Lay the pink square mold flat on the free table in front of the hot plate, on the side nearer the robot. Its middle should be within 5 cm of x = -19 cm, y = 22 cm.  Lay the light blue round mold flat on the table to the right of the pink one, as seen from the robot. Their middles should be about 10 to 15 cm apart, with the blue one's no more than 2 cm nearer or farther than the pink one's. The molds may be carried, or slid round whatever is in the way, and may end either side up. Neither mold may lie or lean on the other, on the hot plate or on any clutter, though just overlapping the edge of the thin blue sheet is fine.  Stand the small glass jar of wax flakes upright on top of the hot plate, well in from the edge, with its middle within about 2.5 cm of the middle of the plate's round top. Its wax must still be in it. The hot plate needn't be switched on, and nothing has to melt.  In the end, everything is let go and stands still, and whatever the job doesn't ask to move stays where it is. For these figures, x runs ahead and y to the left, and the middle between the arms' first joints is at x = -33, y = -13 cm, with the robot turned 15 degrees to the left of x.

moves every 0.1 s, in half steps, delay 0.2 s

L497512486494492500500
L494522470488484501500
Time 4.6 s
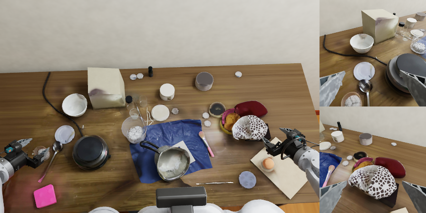C564 R600773358466558574590498543082e622693245 L375775345536559572590497457082e390711235

L493538446480472503500
L492548431474466502500
L493554421472462500500
L491554421472462502500e541522444
L493554421472462502500e543528448
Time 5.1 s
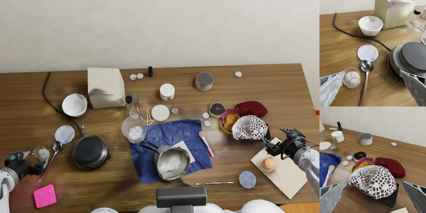C564 R600773358466558574590498543082e622693245 L372783334519571568597494479082e395713226

L492550427476462503500
L494552428474462500500
L494554426472460500500
L496556434474462500500
L497558442476464501500
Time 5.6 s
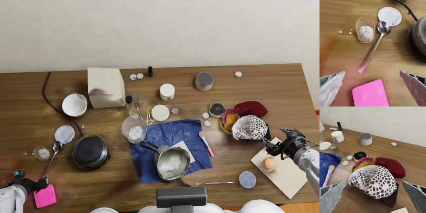C564 R600773358466558574590498543082e622693245 L369798313496587549599496516082e403718216

L500550466486480501500e502506500
L505540488498494500500e486480505
L501526486
L503512488
hold
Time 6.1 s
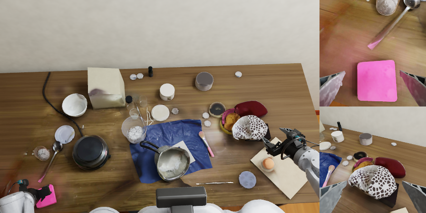C564 R600773358466558574590498543082e622693245 L368809304486592536593500536082e406722214

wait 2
L508516496500498498500
L516528495500494498500
L514522497
L510520503e486486507
L504520504e479480513
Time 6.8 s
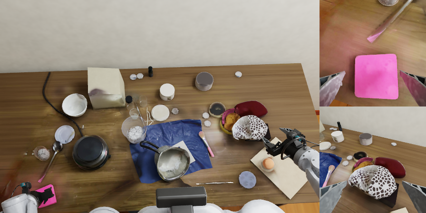C564 R600773358466558574590498543082e622693245 L369813302486593535593500538082e407722214

L502526492
L502522494498498500500
L500516498
L500510502e490492507
L500510502e487488509
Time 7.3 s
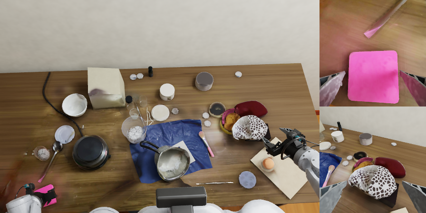C564 R600773358466558574590498543082e622693245 L371818302486593535592500539082e405721216

L500512496
L500512496
L498512498
L498506502500500500472
L500502502500500500472
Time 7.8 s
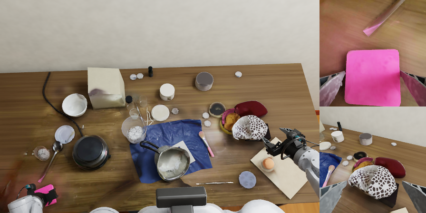C564 R600773358466558574590498543082e622693245 L371821302486593535592499539082e403720217

L500500502500500502482
L500500502500500502484
L500500502500500500484
L500500502500500500484
hold
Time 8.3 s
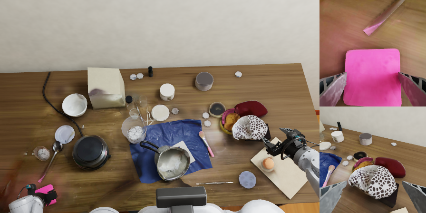C564 R600773358466558574590498543082e622693245 L371821302485593534592500539071e403720217

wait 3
L500482500
L500468500
L520452505500502500490
L542444508
L573454520502508500490
L595470526502514500490e505490490
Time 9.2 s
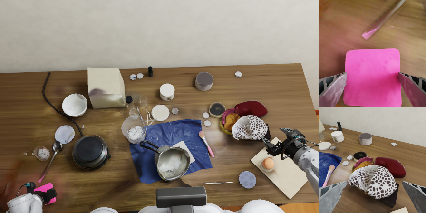C564 R600773358466558574590498543082e622693245 L373814303485593534592500539071e404719216

L609486526500516498490e496490500
L611494525500518498490
L611498527500516498490
L610498531500516498490
L612502533502516498490e472506538
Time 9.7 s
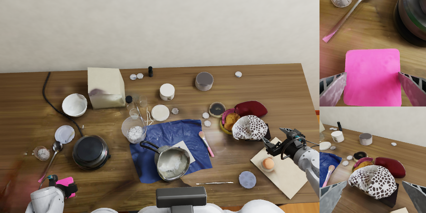C564 R600773358466558574590498543082e622693245 L396809309489593535596501528071e405718215

L612506533502516498490e463506550
L597524524498516498490
L581538523500514498490
L545542513500508500490
L522540505
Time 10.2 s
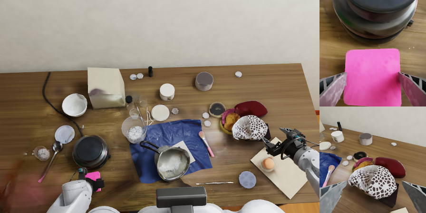C564 R600773358466558574590498543082e622693245 L421812315494593537599500516071e400722223

L504532502
L502524502
L500512502
L500504502
hold
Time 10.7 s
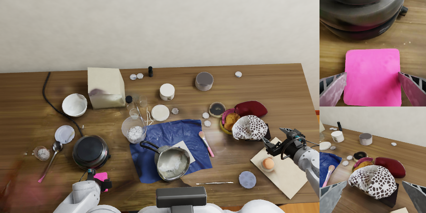C564 R600773358466558574590498543082e622693245 L426820316495593537599500514071e399727228

hold
L500502500500500500514
L500502500500500500513
L500500500502500500510
hold
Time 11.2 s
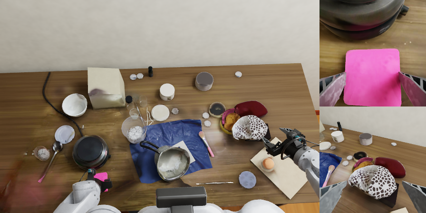C564 R600773358466558574590498543082e622693245 L426820317495593537599500514076e399727228

L500482498
L500462498
L500456498
L500458498
L500476498
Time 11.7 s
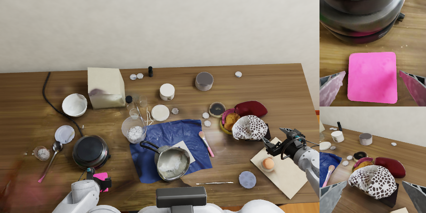C564 R600773358466558574590498543082e622693245 L426816317495592538599500514082e399726227

L500492498
hold
hold
hold
L500484498
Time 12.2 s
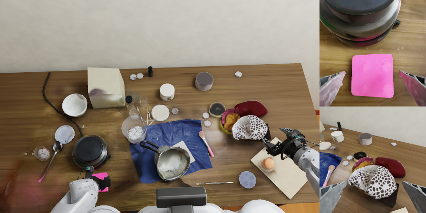C564 R600773358466558574590498543082e622693245 L426812317494592538599500514082e399724226

L500466500498502498500
L486440507500504500500
L469426514502506500500e484456495
L440436531502506500500e475448511
L411454543500508504500
L393476550500506504500
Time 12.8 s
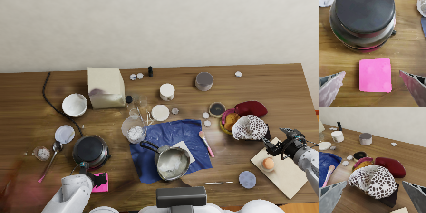C564 R600773358466558574590498543082e622693245 L422800319498593538599498511082e397718225

L391488554500504502500
L389496553500504502500e467460552
L389496555502506502500e466456558
L389502549500508504500
L389502549498506504500
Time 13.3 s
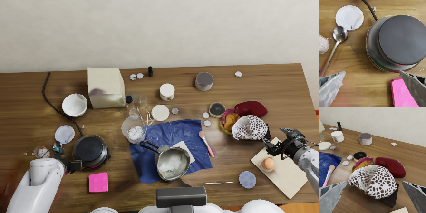C564 R600773358466558574590498543082e622693245 L398795331500593538600498504082e391710234

L391502552498506502500
L391502552500506502500
L401508544
L412516537498504504500
L445524523
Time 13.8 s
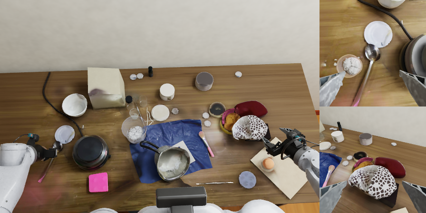C564 R600773358466558574590498543082e622693245 L372795344502592538600499498082e385703250

L467532508
L490524499
L496510496
hold
hold
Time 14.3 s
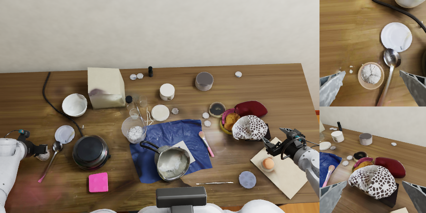C564 R600773358466558574590498543082e622693245 L362800348501593537600500496082e384699263

hold
L498512498
L494524498
L492542496
L494552496
L498550494
L498544494e509490551
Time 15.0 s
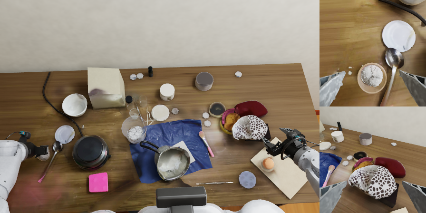C564 R600773358466558574590498543082e622693245 L362805349502592539600499496082e385699267

L498532496e509488547
L494518498
L498506502500500502460
L498504500500500500460
L500502498500500500467
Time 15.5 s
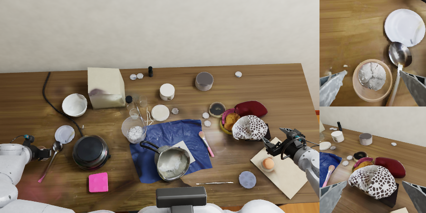C564 R600773358466558574590498543082e622693245 L361813348502593538600500496076e386698276

L498502498500500500484
L500500500500500500484
L500500498500500500484
hold
hold
hold
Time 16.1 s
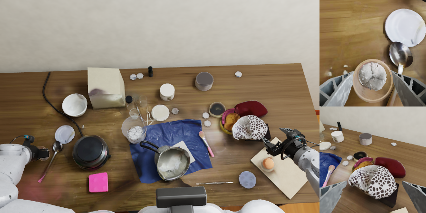C564 R600773358466558574590498543082e622693245 L361813348502593538600500496053e386698276

hold
L500484500
L500466500
L502430508
L505408510
L531394518506498498490
L553390521508498496490
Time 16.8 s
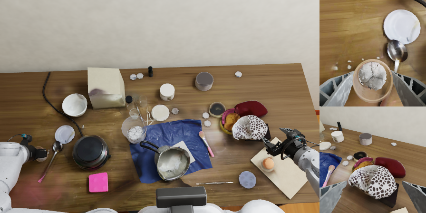C564 R600773358466558574590498543082e622693245 L361806346501594535600501496053e385698268

L587410525510498497490
L603436520508498496490
L619466513504502496490
L620482511
L624494507
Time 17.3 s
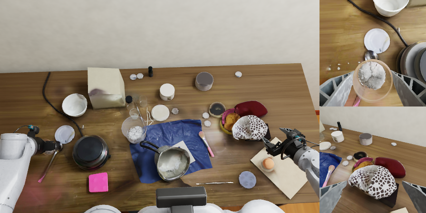C564 R600773358466558574590498543082e622693245 L379787348500593536600500498053e386707250

L622496505
L614502505e490464533
L606506504e489446549
L576520497
L552528497
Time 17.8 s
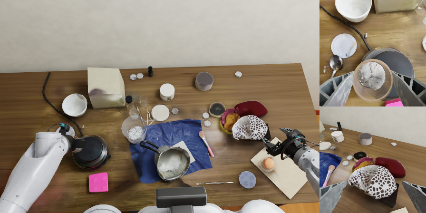C564 R600773358466558574590498543082e622693245 L408785350501592538600499499053e385706252

L522528497
L508526496
L500516498
L498506498
hold
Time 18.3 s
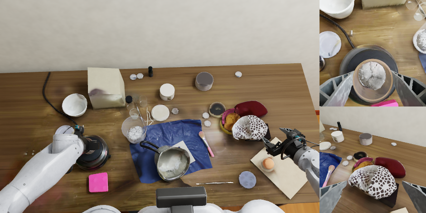C564 R600773358466558574590498543082e622693245 L417791349502593537600499497053e384698261

hold
hold
L500500502500500500531
L500502502500500500531
L500500502500500500523
L500500500500500500506
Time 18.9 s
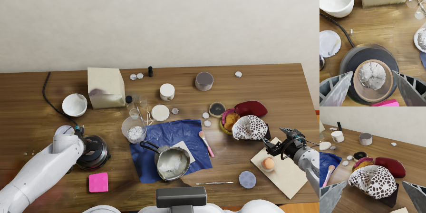C564 R600773358466558574590498543082e622693245 L417791349502593537600500497068e384698261

L500480500
L500462500
L494430506
L488410505
L449418507
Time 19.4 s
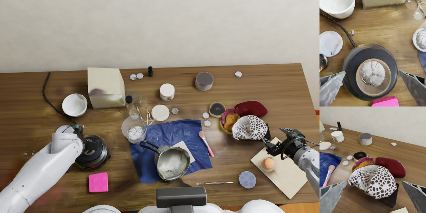C564 R600773358466558574590498543082e622693245 L416787348501593536600500496082e385700258

L414438503
L396466498
L393486488e499450476
L409496487
L431500486
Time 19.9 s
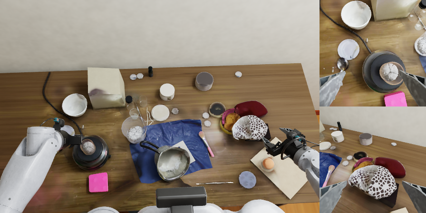C564 R600773358466558574590498543082e622693245 L402772349503592539600499496082e386703248

L468502492
L490502497
hold
hold
R495514488494494494500
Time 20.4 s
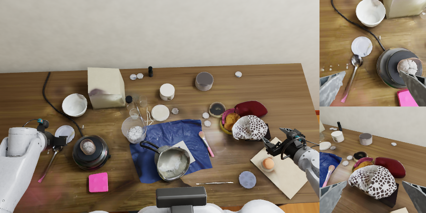C564 R600773358466558574590498543082e622693245 L391771347501593537600500497082e386699247

R490526473489486489500
R481544455481478483500
R475558444475472478500
R470564438471470476500
R470564438471468474500
R470562436471468476500
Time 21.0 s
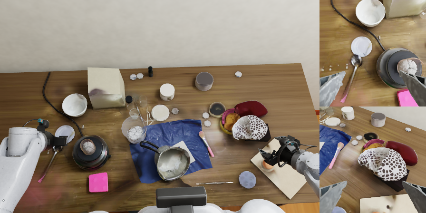C564 R597783348465573558581493558082e622692247 L391771347502593537600500497082e386699247

R470564436471468476500
R470564438473468476500
R466564438471466476500
R467566442471468476500
R467568448473468478500
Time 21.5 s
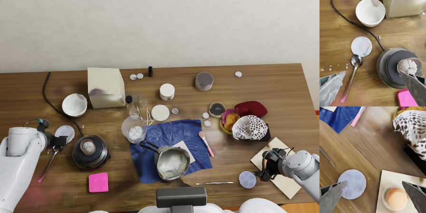C564 R592800332473592527560494580082e624693254 L391771347502593537600500497082e386699247

R476558465485480489500
R483548481494492498500
R499526490
R496510494
hold
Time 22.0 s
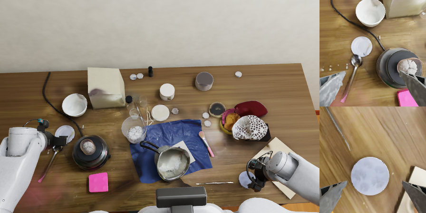C564 R587813323481598510545499589082e625697265 L391771347502593537600500497082e386699247

hold
R494512498
R488524497
R490518495
R494518498
R498518500
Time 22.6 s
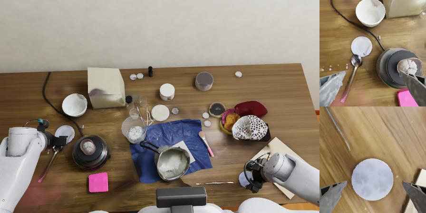C564 R586816322481598510545500589082e625698267 L391771347502593537600500497082e386699247

R498520498
R498516498
R498514498
R498508498
R500508498
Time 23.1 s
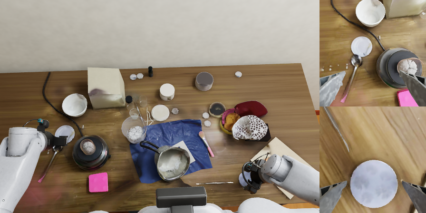C564 R585820322481598510545500589082e625700270 L391771347502593537600500497082e386699247

R500510500
R500512500
R500508500
R500504498498500500495
R500502500498500500495
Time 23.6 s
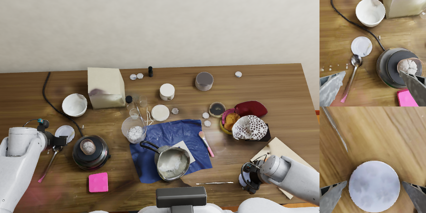C564 R585822322481598510545500589082e625701272 L391771347502593537600500497082e386699247

R502502500500500500492
R502500500500500500492
R502500500500502500492
R502500500500502500492
R502500500500500500492
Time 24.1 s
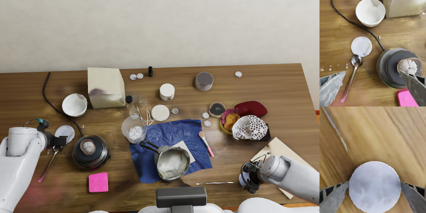C564 R585822322481598509545500589071e625701272 L391771347502593537600500497082e386699247

R502500498500500500492
R502500500500500500495
R502500500500500498495
R502500500500500498506
hold
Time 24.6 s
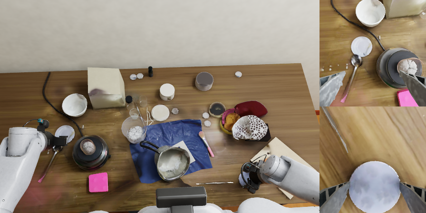C564 R585822322481598509545500589067e625701272 L391771347502593537600500497082e386699247

hold
hold
R500482500
R500464500
R500434502
R502414504
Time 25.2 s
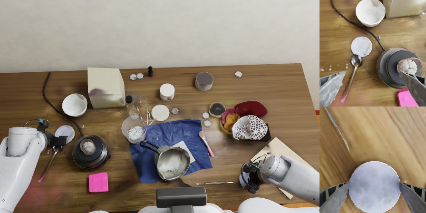C564 R585820322482598509545501589067e625700270 L391771347502593537600500497082e386699247

R498394508502498502500
R494384508502494500500
R471390510504492500500
R447398511504492500500
R417426511504492500500
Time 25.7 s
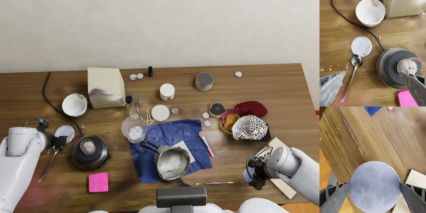C564 R583798321481598507542502591067e625694259 L391771347502593537600500497082e386699247

R399450514504490500500
R381474511502488502500
R377488513502488502500
R373496508500486502500
R373498507500484502500
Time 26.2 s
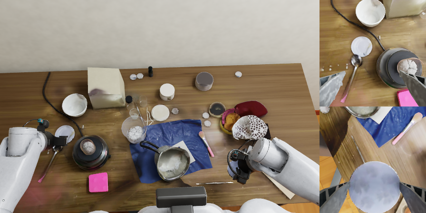C564 R562784324482598508538500593067e624696266 L391771347502593537600500497082e386699247

R375496507500486500500
R375492515504488494500e429440682
R375492513507484490500e407444683
R374496505504484492500e390460664
R374500493502482498500
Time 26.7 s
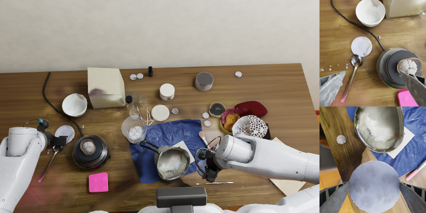C564 R532784325478597505531502595068e616696297 L391771347502593537600500497082e386699247

R378500489502484500500
R381502483500486500500e368472592
R379502481500488500500e357462580
R385500483502486498500
R381498479502486498500
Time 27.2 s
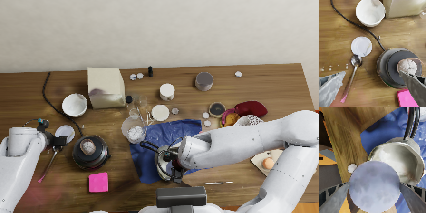C564 R502784323479598503522501597068e588690326 L391771347502593537600500497082e386699247

R379500473502488500500e360484530
R380500471500488500500e361482516
R383506473502488500500
R381510473502490500500
R396540470500490500500
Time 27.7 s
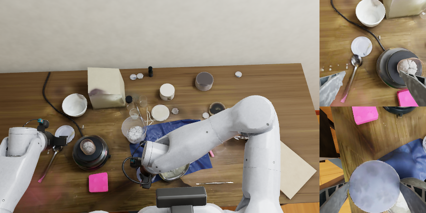C564 R474784318480598502513500599068e556686335 L391771347502593537600500497082e386699247

R409566475500490500500e393538484
R447596479498490500500e421550485
R473610488500490500500
R494612492
R498604492
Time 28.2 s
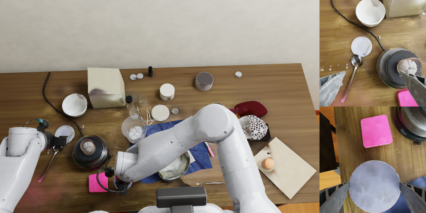C564 R453798313478598502505499600068e532695333 L391771347502593537600500497082e386699247

R500582494
R500562494e497558490
R498538496e504546494
R500528494
R498514500
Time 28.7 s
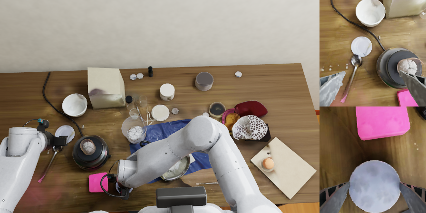C564 R453819313479598501503499600068e528709331 L391771347502593537600500497082e386699247

R500506500
hold
hold
R498500500500500500515
R498502500500500500515
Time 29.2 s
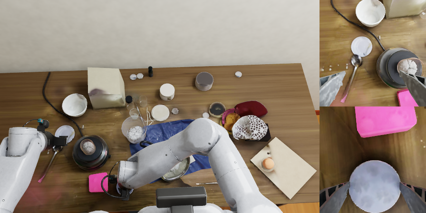C564 R453821312479598501504500600068e528712330 L391771347502593537600500497082e386699247

R498500500500500500510
hold
R500484502e512502505
R500470500e516494507
R498446500
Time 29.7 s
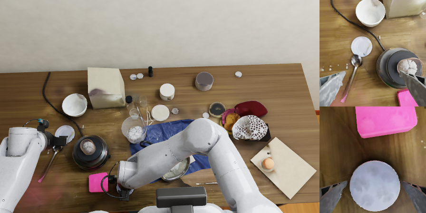C564 R453821312479598501503500600081e528712330 L391771347502593537600500497082e386699247

R500428500
R498420506
R500422506
R500438506
R500454504e498452502
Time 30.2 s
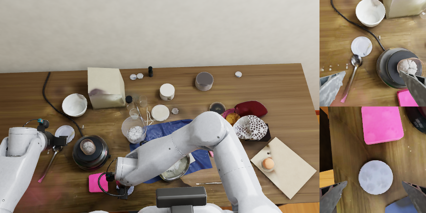C564 R453806312480598500503500600081e532705333 L391771347502593537600500497082e386699247

R500478502e494466500
R500492504
hold
hold
hold
